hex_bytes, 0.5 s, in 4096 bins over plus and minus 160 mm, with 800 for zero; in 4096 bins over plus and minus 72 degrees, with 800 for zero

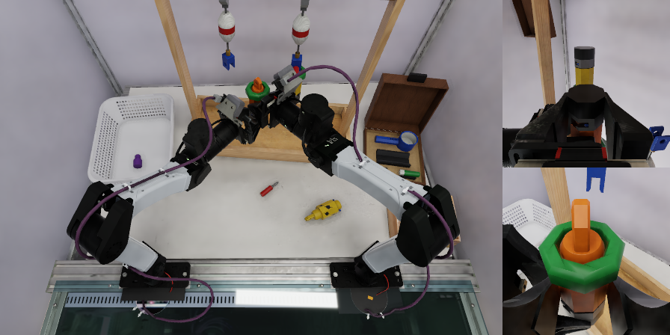R 2 623 559, -68 -1 73, 73 2 68, 44. L -2 674 553, 71 -9 70, -70 1 71, 46. Camera 948, -2 87 50, 100 2 0

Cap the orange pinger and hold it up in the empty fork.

8DE8287F37F684F7FCAA98C58067EC81084C7EF593
